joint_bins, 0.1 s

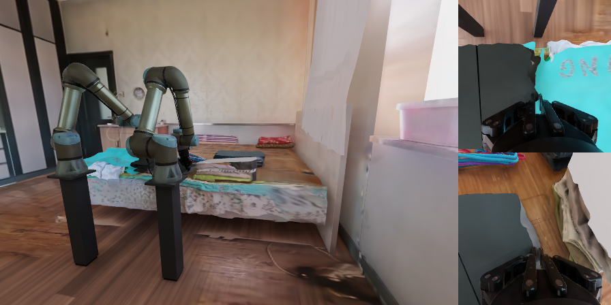R joints 86 -64 139 -177 -96 -163, 444 -227 44, 20 -12 -97, -37 -93 4, 10. L joints 59 -75 122 -136 -87 -28, 480 189 134, 0 7 -100, 3 100 7, 10. Camera -887 -803 438, 97 18 -18, 19 -98 0

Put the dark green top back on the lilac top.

129 118 127 139 128 129 0 128 124 126 134 128 128 1
